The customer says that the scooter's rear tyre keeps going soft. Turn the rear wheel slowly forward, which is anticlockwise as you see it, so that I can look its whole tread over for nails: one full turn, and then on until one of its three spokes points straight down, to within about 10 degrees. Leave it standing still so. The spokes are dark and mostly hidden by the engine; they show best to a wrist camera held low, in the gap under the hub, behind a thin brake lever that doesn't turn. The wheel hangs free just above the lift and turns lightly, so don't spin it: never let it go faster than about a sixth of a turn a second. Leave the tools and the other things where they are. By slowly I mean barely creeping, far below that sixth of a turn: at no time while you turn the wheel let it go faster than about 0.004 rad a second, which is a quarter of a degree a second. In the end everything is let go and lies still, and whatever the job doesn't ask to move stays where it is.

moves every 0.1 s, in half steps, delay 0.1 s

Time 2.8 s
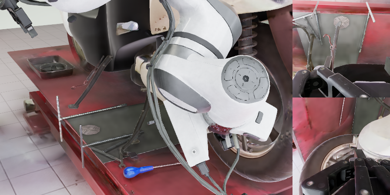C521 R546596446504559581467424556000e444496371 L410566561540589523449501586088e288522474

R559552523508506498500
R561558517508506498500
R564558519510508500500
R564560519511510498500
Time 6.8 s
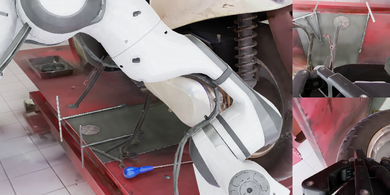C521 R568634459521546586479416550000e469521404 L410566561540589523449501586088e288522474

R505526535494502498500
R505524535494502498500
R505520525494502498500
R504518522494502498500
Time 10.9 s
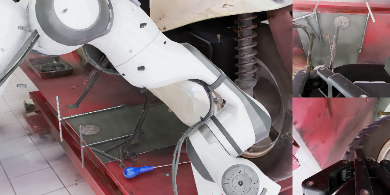C521 R569641470522548585479417553000e470527410 L410566561540589523449501586088e288522474

R503498499502500501500
R500500500500498500500
R500500500
hold
R500498500501500503500
R498500499500498500500
R500500500
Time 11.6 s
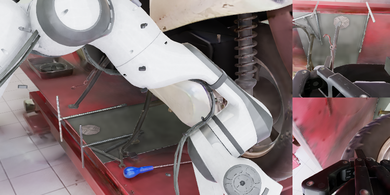C521 R570641470522548585479417553000e470527409 L410566561540589523449501586088e288522474

hold
hold
hold
hold
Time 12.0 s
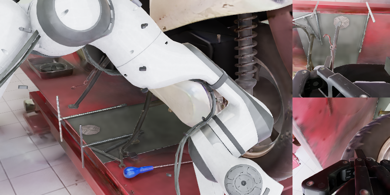C521 R570641470522548585479418553000e470527409 L410566561540589523449501586088e288522474

hold
hold
R500500500501502503500
R500498500500500500500
hold
hold
R500498500501502503500
R500498500500500500500
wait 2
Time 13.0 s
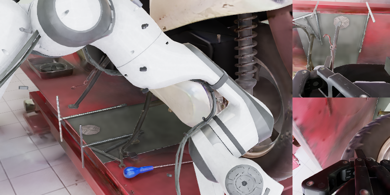C521 R570641470521548585479417552000e471527409 L410566561540589523449501586088e288522474

R500500500502502501500
R500500500500500500500
hold
hold
R500498500500502500500
hold
R500500500499500497500
R500498500500500500500
hold
hold
R501498498499500497500
R501498498500500500500
hold
hold
R501498498499500497500
R500500500
hold
hold
hold
R500500500500500500500
hold
hold
hold
hold
R503500499
R503500499
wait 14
R502500501
hold
hold
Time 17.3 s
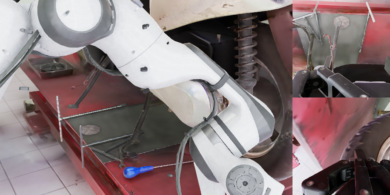C521 R571640470522548585479417552000e471527409 L410566561540589523449501586088e288522474

hold
hold
hold
hold
hold
hold
hold
hold
hold
hold
hold
hold
hold
hold
R503502499
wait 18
R500498500
hold
R502498501
hold
hold
hold
hold
hold
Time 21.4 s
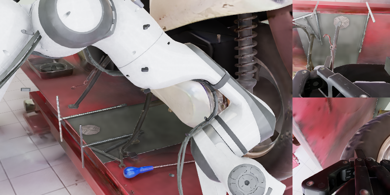C521 R572640470521548585479417552000e471528409 L410566561540589523449501586088e288522474

hold
hold
hold
hold
hold
hold
R501500498
hold
hold
hold
hold
hold
hold
R502500501
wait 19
R502500501
hold
R503500499
hold
R504500501
hold
hold
hold
R504500501
R504500501
R504500501
R504500501
R504500501
R504500501
R504500501
R504500501
R504500501
R504500501
R504500501
R504500501
R504500501
R504500501
R504500501
R504500501
R504500501
R504500501
R504500501
R504500501
R504500501
R504500501
R504500501
R506500502
R506500502
R506500502
R506500502
R506500502
R506500502
R506500502
R506500502
R507500500
R507500500
R507500500
R507500500
R507500500
R507500500
R507500500
R509500501
R509500501
R509500501
R509500501
R509500501
R509500501
R509500501
R509500501
R509500501
R509500501
R509500501
R509500501
R509500501
R509500501
R509500501
R509500501
R509500501
R509500501
R509498501
R509498501
R509498501
R509498501
R509498501
R511498502
R511498502
R511498502
R511498502
R511498502
R511498502
R511498502
R511496502
R511496502
R512496503
R512496503
R512496503
R512496503
R512496503
R512496503
R512496503
R512496503
R512496503
R512494503
R514494505
R514494505
R514494505
R514494505
R514494505
R514494505
R514494505
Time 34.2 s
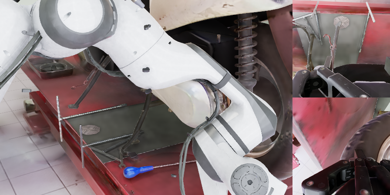C521 R572640470520549585479417552000e472528409 L410566561540589523449501586088e288522474

R514494505
R514494505
R515494506
R515492506
R515492506
R515492506
R515492506
R515492506
R515492506
R515492506
R515492506
R515492506
R517492507
R517492507
R517492507
R517492507
R518492505
R518492505
R518492505
R517492507
R518492505
R518492505
R518492505
R518492505
R517492507
R518492505
R518492505
R518492505
R518492505
R518492505
R518492505
R518492505
R518492505
R518492505
R518492505
R518492505
R518492505
R518492505
R518492505
R517492504
R518490505
R517490504
R517490504
R517490504
R517490504
R517490504
R517490504
R517490504
R517490504
R517490504
R517490504
R517490504
R517490504
R517490504
R517490504
R517490504
R517490504
R518490502
R518490502
R517490504
R518490502
R518490502
R518490502
R518490502
R518490502
R518490502
R518490502
R518490502
R518490502
R518490502
R518490502
R518490502
R518490502
R518490502
R518490502
R518490502
R518490502
R518490502
R518490502
R518490502
R518490502
R518490502
R518490502
R518490502
R518490502
R518490502
R518490502
R518490502
R518490502
R518490502
R518490502
R518490502
R518490502
R518490502
R518490502
R518490502
R518490502
R518490502
R518490502
R518490502
R518490502
R518490502
R518490502
R518490502
R518490502
R518490502
R518490502
R519490501
R519490501
R519490501
R519490501
R519490501
R519490501
R519490501
R519490501
R519490501
R519490501
R519490501
R519490501
R519490501
R519490501
R519490501
R519490501
R519490501
R519490501
R519490501
R519490501
R519490501
R519490501
R519490501
R519490501
R519490501
R519490501
R519490501
R519490501
R519490501
R519490501
R519490501
R519490501
R519490501
R519490501
R519490501
R519490501
R519490501
R519490501
R519490501
R519490501
R519490501
R519490501
R519490501
R519490501
R519490501
R520490499
R520490499
R520490499
R519490501
R519490501
R519490501
R519490501
R519490501
R519490501
R519490501
R520490499
R520490499
R520490499
R519490501
R519490501
R519490501
R520490499
R520490499
R520490499
R520490499
R519490501
R520490499
R520490499
R519490501
R520490499
R520490499
R520490499
R520490499
R520490499
R520490499
R520490499
R520490499
R520490499
R520490499
R520490499
R520490499
R520490499
R520490499
R520490499
R520488499
R520488499
R520490499
R520490499
R520490499
R520488499
R520488499
R520490499
R520490499
R520490499
R520490499
R520490499
R520488499
R520488499
R520490499
R520490499
R520490499
R520490499
R520490499
R520490499
R520490499
R520490499
R520488499
R520488499
R520488499
R520488499
R520488499
R520488499
R520488499
R520488499
R520488499
R520488499
R520488499
R520488499
R520488499
R520488499
R520488499
R520488499
R520488499
R520488499
R520488499
R520488499
R520488499
R520488499
R520488499
R520488499
R520488499
R521488497
R521488497
R521488497
R520488499
R520488499
R520488499
R520488499
R520488499
R520488499
R520488499
R520488499
R520488499
R520488499
R520488499
R520488499
R520488499
R520488499
R520488499
R520488499
R520488499
R520488499
R520488499
R520488499
R520488499
R520488499
R520488499
R520488499
R520488499
R520488499
R520488499
R520488499
R520488499
R520488499
R520488499
R521488497
R520488499
R521488497
R521488497
R520488499
R520488499
R520488499
R520488499
R520488499
R521488497
R521488497
R521488497
R520488499
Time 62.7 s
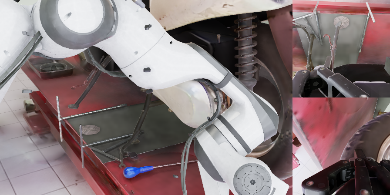C521 R572640469519549585479417552000e472528408 L410566561540589523449501586088e288522474

R520488499
R520488499
R520488499
R520488499
R520488499
R521488497
R521488497
R521488497
R521488497
R520488499
R520488499
R520488499
R520488499
R520488499
R521488497
R521488497
R521488497
R521488497
R521488497
R521488497
R521488497
R521488497
R521488497
R521488497
R521488497
R521488497
R521488497
R521488497
R521488497
R521488497
R521488497
R521488497
R521488497
R521488497
R521488497
R521488497
R521488497
R521488497
R521488497
R521488497
R521488497
R521488497
R521488497
R521488497
R521488497
R521488497
R521488497
R521488497
R521488497
R521488497
R521488497
R521488497
R521488497
R521488497
R521488497
R521488497
R521488497
R521488497
R521488497
R521488497
R521488497
R521488497
R521488497
R521488497
R521488497
R521488497
R521488497
R521488497
R521488497
R521488497
R521488497
R521488497
R521488497
R521488497
R522488496
R522488496
R522488496
R521488497
R521488497
R521488497
R521488497
R521488497
R521488497
R521488497
R521488497
R521488497
R521488497
R521488497
R521488497
R521488497
R521488497
R521488497
R521488497
R521488497
R521488497
R521488497
R521488497
R521488497
R521488497
R521488497
R521488497
R521488497
R521488497
R521488497
R521488497
R521488497
R521488497
R521488497
R522488496
R521488497
R521488497
R521488497
R522488496501506498500
R521488497
R522488496501504496500
R522488496
R522488496501506498500
R522488496501504496500
R522488496501504496500
R522488496
R521488497501506498500
R521488497501504496500
R522488496501504496500
R522488496501504496500
R521488497501506498500
R521488497501504496500
R521488497499504494500
R521488497501504496500
R521488497501506498500
R521488497501504496500
R521488497499504494500
R522488496501504496500
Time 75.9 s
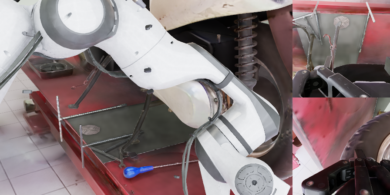C521 R572640469519549585480417552000e472528408 L410566561540589523449501586088e288522474

R522488496501506498500
R521488497501504496500
R521488497499504494500
R521488497501504496500
R521488497501506498500
R521488497501504496500
R521488497500504493500
R521488497501504496500
R521488497502506497500
R521488497501504496500
R522488496500504493500
R522488496501504496500
R521488497501506496500
R522488496501506496500
R522488496500504493500
R522488496501506496500
R522488496502506497500
R522488496501506496500
R522488496500504493500
R522488496501506496500
R522488496501506496500
R522488496501506496500
R522488496500504493500
R522488496500504493500
R522488496500504493500
R522488496500504493500
R522488496500504493500
R522488496500504493500
R522488496500504493500
R522488496500504493500
R522488496500504493500
R522488496500504493500
R522488496500504493500
R522488496500504493500
R522488496500504493500
R522488496500504493500
R522488496501506496500
R522488496501506496500
R522488496501506496500
R522488496500504493500
R522488496501506496500
R522488496501506496500
R522488496501506496500
R522488496500504493500
R522488496501506496500
R522488496501506496500
R522488496501506496500
R522488496500504493500
R522488496501506496500
R522488496501506496500
R522488496501506496500
R522488496500504493500
R522488496501506496500
R522488496501506496500
R522488496501506496500
R522488496500504493500
R522488496501506496500
R522488496501506496500
R522488496501506496500
R522488496500504493500
R522488496501504496500
R522488496501506496500
R522488496501506496500
R522488496500504493500
R523488494499506494500
R523488494501506496500
R523488494501506496500
R523488494500504493500
R523488494499506494500
R523488494501506496500
R523488494499506494500
R523488494500504493500
R523488494499506494500
R523488494501506496500
R523488494499506494500
R523486494500504493500
R523486494499506494500
R523486494501506496500
R523488494499506494500
R523486494500504493500
R523486494499506494500
R523488494501506496500
R523486494501506496500
R523486494500506493500
R523486494500504493500
R523486494500504493500
R523486494500504493500
R523486494500506493500
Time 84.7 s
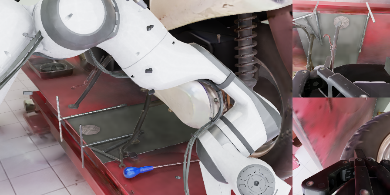C521 R572640469518549586480417552000e473528408 L410566561540589523449501586088e288522474

R523488494500506493500
R523488494500506493500
R523488494500506493500
R523488494500506493500
R523488494500506493500
R523488494500506493500
R523488494500506493500
R523488494500506493500
R523488494500506493500
R523488494499506494500
R523488494501508496500
R523488494501506496500
R523488494500506493500
R523486494499506494500
R523486494501506496500
R523486494499506494500
R523486494500506493500
R523486494499506494500
R523486494501506496500
R523486494499506494500
R523486494500506493500
R523486494499506494500
R523486494501508496500
R523486494499506494500
R523486494500506493500
R523486494499506494500
R523486494501508496500
R523486494499506494500
R523486494500506493500
R523486494499506494500
R523486494501506496500
R523486494499506494500
R523486494500506493500
R523486494499506494500
R523486494501508496500
R523486494499506494500
R523486494498506492500
R523486494499506494500
R523486494501508496500
R523486494499506494500
R523486494498506492500
R523486494499506494500
R523486494499508494500
R523486494499506494500
R523486494498506492500
R524486492499506494500
R523486494499508494500
R523486494499506494500
R524486492498506492500
R523486494499506494500
R523486494499508494500
R524486492499506494500
R524486492498506492500
R524486492499506494500
R524486492499508494500
R523486494499506494500
R523486494498506492500
R523486494498506492500
R523486494498506492500
R523486494498506492500
R523486494498506492500
R523486494498506492500
R523486494498506492500
R523486494498506492500
R523486494498506492500
R523486494498506492500
R523486494498506492500
R523486494498506492500
R523486494498506492500
R523486494498506492500
R523486494499506494500
R523486494499508494500
R523486494499506494500
R523486494498506492500
R523486494499506494500
R524486492499508494500
R523486494499506494500
R523486494498506492500
R524486492499506494500
R524486492499508494500
R524486492499506494500
R524486492498506492500
